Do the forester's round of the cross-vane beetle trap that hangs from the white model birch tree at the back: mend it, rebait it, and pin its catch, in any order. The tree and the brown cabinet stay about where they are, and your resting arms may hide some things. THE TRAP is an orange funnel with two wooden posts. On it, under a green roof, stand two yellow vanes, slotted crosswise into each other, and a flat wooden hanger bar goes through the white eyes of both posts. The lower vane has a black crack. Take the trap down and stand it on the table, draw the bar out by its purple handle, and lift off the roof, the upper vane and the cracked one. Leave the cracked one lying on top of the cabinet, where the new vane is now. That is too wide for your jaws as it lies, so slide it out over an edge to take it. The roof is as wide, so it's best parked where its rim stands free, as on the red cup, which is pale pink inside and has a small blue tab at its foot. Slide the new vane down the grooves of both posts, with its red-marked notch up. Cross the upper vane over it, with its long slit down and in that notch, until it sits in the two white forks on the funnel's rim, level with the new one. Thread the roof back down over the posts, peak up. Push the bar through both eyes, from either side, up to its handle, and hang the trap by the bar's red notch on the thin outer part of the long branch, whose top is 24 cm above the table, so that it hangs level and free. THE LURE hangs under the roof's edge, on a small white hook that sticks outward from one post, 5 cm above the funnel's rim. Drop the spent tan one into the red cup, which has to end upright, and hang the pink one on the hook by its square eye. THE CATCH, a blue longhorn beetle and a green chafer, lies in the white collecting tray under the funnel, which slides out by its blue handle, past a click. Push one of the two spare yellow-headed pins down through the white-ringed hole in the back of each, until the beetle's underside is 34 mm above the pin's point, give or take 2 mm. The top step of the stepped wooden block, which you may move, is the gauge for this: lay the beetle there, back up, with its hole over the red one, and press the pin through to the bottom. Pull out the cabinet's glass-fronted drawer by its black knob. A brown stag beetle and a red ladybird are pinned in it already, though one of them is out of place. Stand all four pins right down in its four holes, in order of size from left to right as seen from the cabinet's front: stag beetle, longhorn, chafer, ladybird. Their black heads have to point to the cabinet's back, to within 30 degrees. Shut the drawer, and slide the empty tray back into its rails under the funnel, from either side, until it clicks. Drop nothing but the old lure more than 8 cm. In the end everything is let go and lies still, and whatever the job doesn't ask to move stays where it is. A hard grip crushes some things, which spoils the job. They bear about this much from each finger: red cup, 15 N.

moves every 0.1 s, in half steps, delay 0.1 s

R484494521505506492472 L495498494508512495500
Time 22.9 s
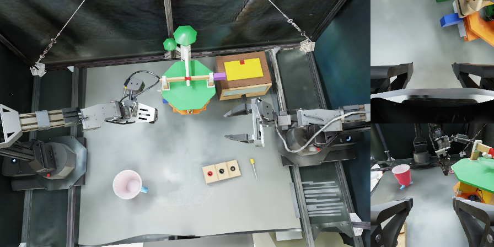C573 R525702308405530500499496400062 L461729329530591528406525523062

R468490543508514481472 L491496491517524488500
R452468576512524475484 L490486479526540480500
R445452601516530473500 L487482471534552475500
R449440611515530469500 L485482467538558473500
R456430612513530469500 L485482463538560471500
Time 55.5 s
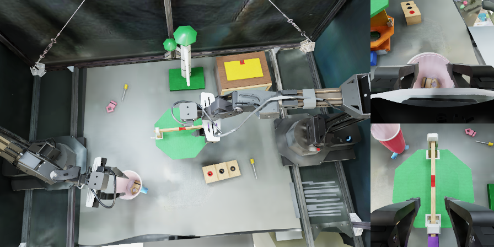C573 R500705308446584494510499400037 L447720263578561489511504599043

R563444509500500500500 L501496512504498500500
R573460512502500498500 L503480514
R571478510502500496500 L505474516504496498500
R561494509501498494500 L523470536501488490500
R555502509501498492500 L539468555500484482500
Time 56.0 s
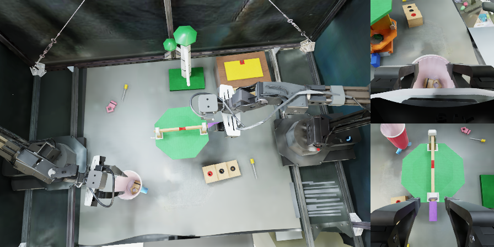C573 R513695310446584494509499400037 L447717264579560490510502599043

R549504510501498492500 L546468562502484480500
R535512507501500494500 L546490568505488488500
R520518504 L544508572508490495500
R512524503 L545520576506490501500
R506518503 L529516552506494501500
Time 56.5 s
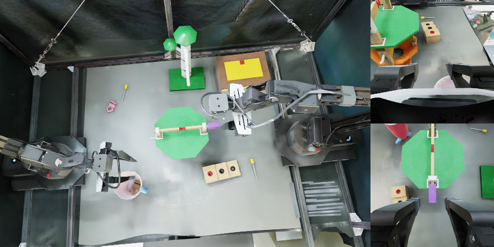C573 R521697310450586495510500400037 L456713278586552498501502600043

R502518504 L521514554504494504500
R500522502 L516516565505494506500
R498526502 L518520587503490508500
R498520502 L514514563503492506500
R500514502 L513516559501494506500
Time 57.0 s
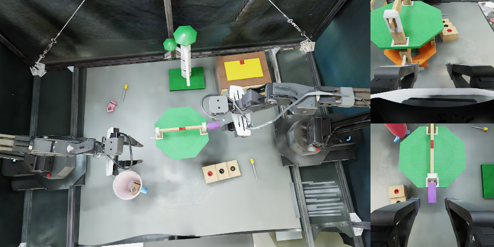C573 R521700311449586495510500400037 L460716291584554503496501600043

R500510502 L515516561501496508500
R502508502 L514518569499494508500
R502508502 L519520557499494506500
R502508502 L524522540
R502508502 L518516527
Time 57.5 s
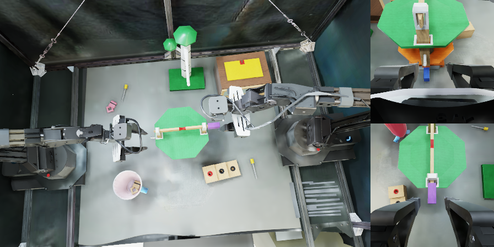C573 R521701311449586495510500400037 L463720302581559504495500600043

R502508502 L520514518496494502500
R502508502 L519514516498494502500
R502508502 L519514514
R502508502 L513508511
R502508500 L511508509
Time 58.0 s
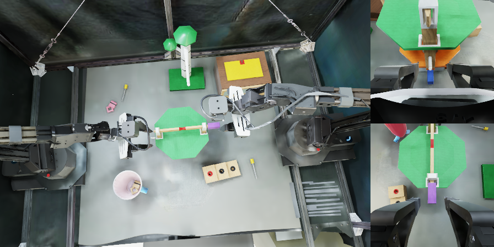C573 R521701311449586495510500400037 L467724305580560505493500600043

R502508502 L513508507
R502508502 L515510507
R502508502 L517508507
R502508502 L512508505
R502508500 L508504503
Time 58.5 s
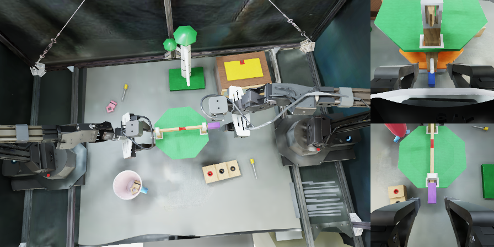C573 R521701311449586495510500400037 L469726305579561506493500600043

R502508500 L504500504
R502508502 L504498502
R502508502 L504498504
R502508502 L502500504
R502508502
R502508502
R502508502
R502508502
R502508502
R500506502
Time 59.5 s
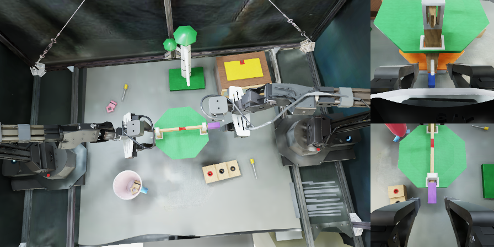C573 R521701311449586495510500400037 L469726306579560506492501600043

hold
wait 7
R498506498500498498500 L502502502
R498512498 L504506502
R496510498 L504506502
R496512498498500498500 L508508501
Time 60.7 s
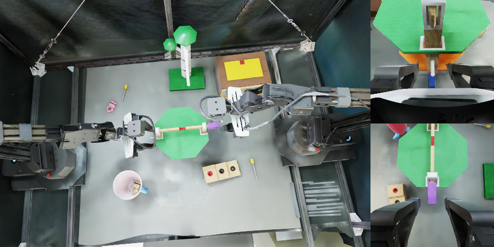C573 R520703311451587495511500401037 L470727306579560506492501600043

R494516497 L508508501
R494514499 L508508499
R496514498 L508508499
R496516496 L510508499
R496514496 L510508499
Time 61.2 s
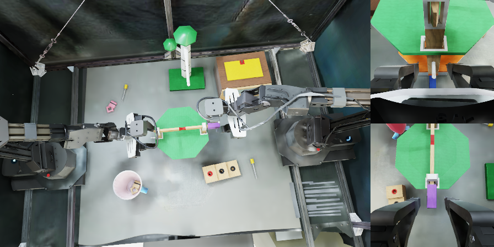C573 R519705311451587494511499401037 L472728306579561506492501600043

R494514497 L510508497
R492512497 L512508497
R492514497 L510506497
R496508496 L512506497
R500504496 L514508497
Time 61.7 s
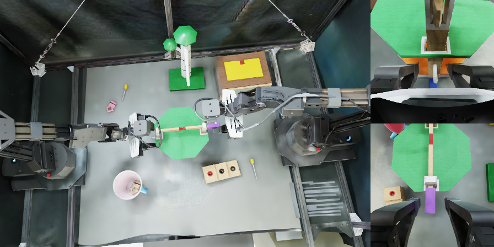C573 R517708311451587494510499401037 L474730307579561506492501600043

R502502496 L512504495
R502502496 L505502494
R502502496 L503500494
R502502496 L501500492
R502502496 L503498492
